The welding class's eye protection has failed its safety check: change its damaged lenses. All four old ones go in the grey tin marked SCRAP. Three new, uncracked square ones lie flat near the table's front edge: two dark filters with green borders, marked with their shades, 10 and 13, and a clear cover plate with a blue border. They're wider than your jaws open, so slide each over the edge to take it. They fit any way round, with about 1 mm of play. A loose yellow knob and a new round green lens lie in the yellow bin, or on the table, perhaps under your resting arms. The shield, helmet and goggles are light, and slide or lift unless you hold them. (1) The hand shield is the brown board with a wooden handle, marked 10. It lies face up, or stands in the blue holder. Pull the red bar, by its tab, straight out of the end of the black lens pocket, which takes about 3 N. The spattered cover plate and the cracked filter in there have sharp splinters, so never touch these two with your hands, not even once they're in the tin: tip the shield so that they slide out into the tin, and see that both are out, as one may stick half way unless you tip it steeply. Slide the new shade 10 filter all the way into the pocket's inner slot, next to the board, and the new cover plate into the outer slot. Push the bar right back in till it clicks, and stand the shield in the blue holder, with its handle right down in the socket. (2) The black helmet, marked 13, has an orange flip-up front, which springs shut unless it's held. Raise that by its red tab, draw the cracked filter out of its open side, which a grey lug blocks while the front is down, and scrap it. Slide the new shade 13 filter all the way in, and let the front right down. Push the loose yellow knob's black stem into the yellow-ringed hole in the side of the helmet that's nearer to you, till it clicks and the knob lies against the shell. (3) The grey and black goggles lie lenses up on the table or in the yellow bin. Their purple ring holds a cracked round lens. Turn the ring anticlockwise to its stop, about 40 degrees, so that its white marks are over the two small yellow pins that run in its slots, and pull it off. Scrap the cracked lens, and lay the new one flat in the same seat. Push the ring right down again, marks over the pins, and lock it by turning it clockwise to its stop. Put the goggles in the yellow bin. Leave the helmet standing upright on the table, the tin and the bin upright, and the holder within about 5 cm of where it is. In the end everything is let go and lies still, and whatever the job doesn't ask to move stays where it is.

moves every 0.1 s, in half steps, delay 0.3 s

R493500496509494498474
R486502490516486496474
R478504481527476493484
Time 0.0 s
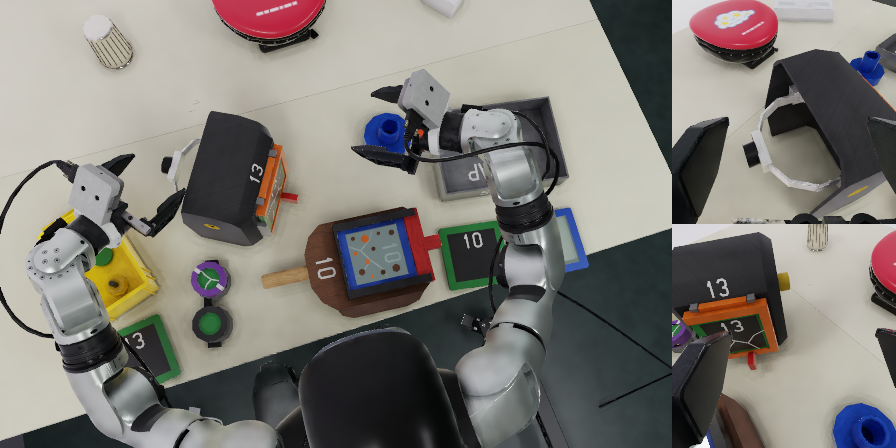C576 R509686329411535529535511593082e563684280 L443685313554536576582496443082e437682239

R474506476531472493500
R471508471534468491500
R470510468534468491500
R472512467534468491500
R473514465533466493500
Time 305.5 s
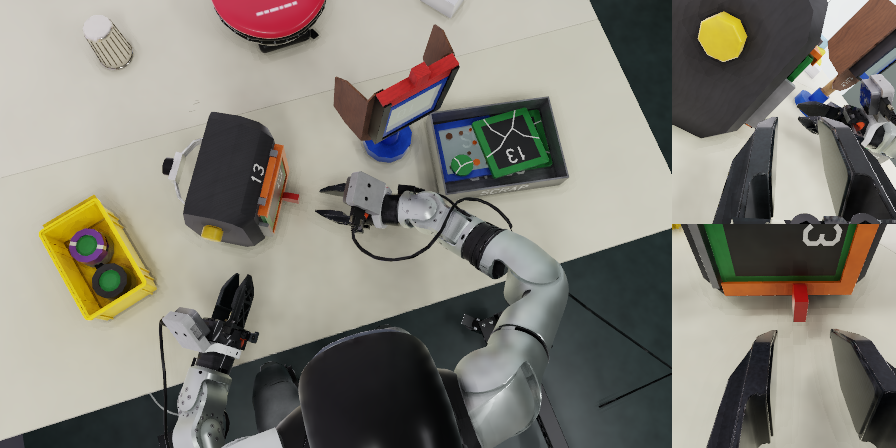C576 R495727313409534522523500597030e565689276 L468710283528504596572433482023e467702195

R515478486
R518482489
R522482488
R517484491
R515486492
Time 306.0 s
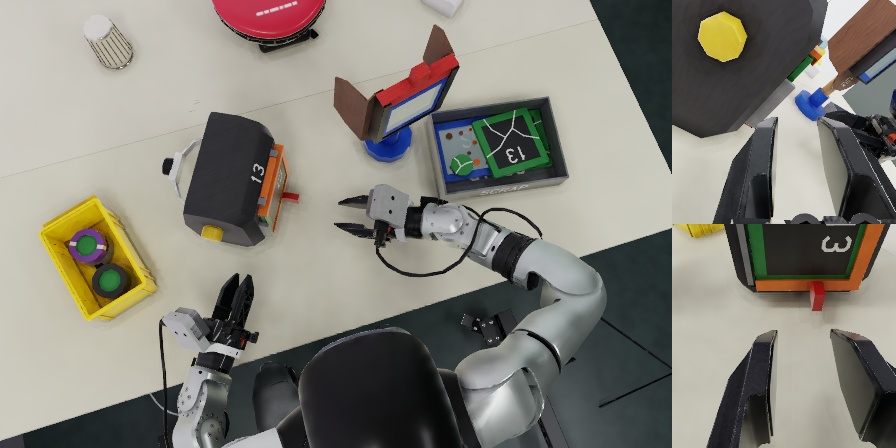C576 R502722306408534521522500597030e574683272 L468710283528504596572433482023e467702195

R514488494
R512488495
R512488495
R512490495
R509494498
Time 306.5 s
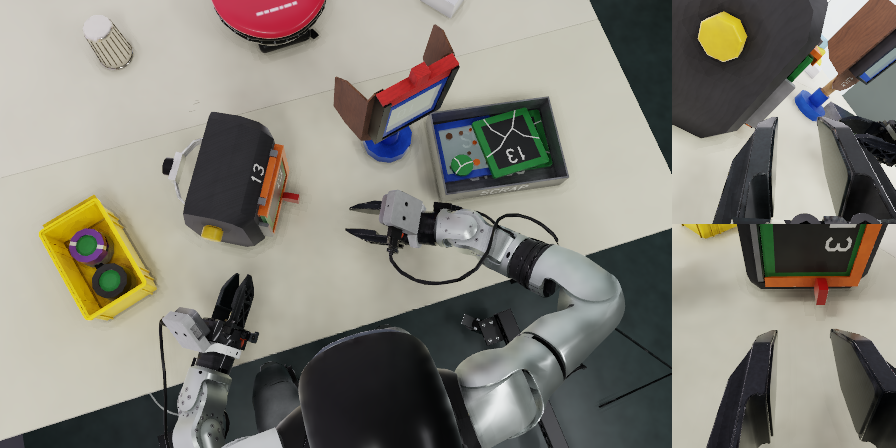C576 R505720304408533521522501598030e577680270 L468710283528504596572433482023e467702195

R505496504
R503498505
R503498505
R503500505
R503500505
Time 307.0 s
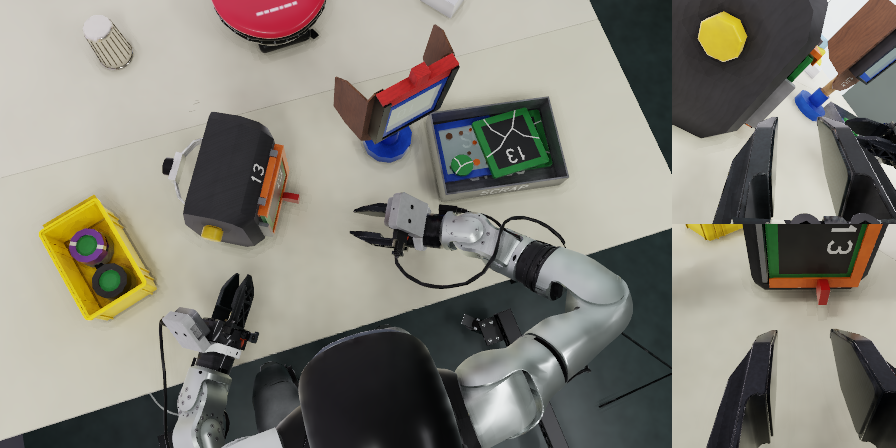C576 R507718303408533521522501598030e579679269 L468710283528504596572433482023e467702195

R503500503
hold
hold
hold
hold
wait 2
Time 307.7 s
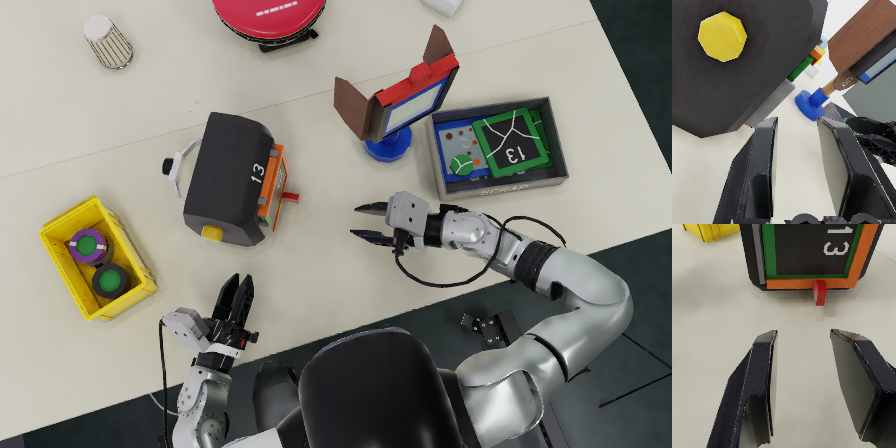C576 R507718303408532521523501597030e579679268 L468710283528504596572433482023e467702195

hold
hold
hold
hold
hold
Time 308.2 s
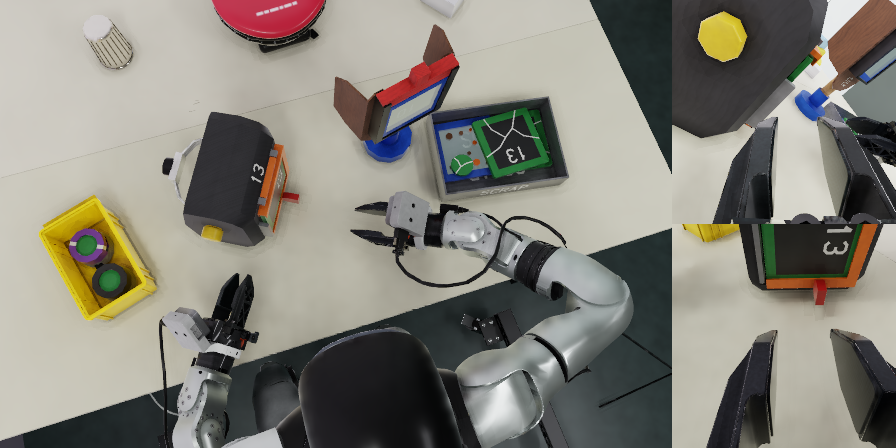C576 R507718303408532522523501597030e579679268 L468710283528504596572433482023e467702195

hold
hold
hold
hold
hold
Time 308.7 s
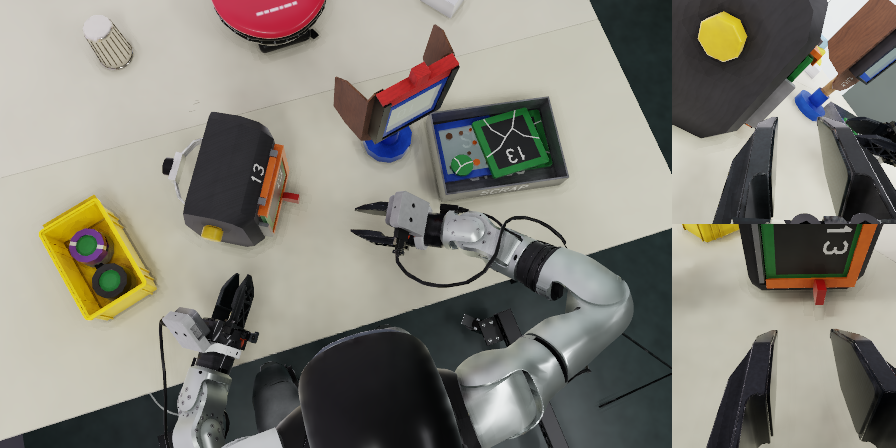C576 R507718303408533522523501597030e579679268 L468710283528504596572433482023e467702195

done
